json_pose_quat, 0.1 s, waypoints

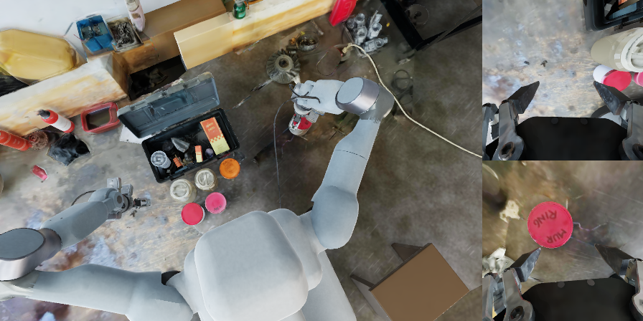R 422 -455 146, 0 0 -100, -67 74 0, 101. L 337 350 236, 0 0 -100, -26 -96 0, 100. Camera 101 -19 1476, 18 -9 -98, -42 -91 0
{"right": {"position": [0.422, -0.455, 0.146], "rotation": [0.001, 0.358, -0.934, -0.002], "gripper": 0.101}, "left": {"position": [0.337, 0.350, 0.236], "rotation": [0.002, 0.991, -0.133, 0.000], "gripper": 0.100}}

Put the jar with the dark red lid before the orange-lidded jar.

{"right": {"position": [0.429, -0.468, 0.143], "rotation": [0.001, 0.366, -0.931, 0.001]}, "left": {"position": [0.337, 0.351, 0.237], "rotation": [0.000, 0.991, -0.131, 0.001], "gripper": 0.101}}
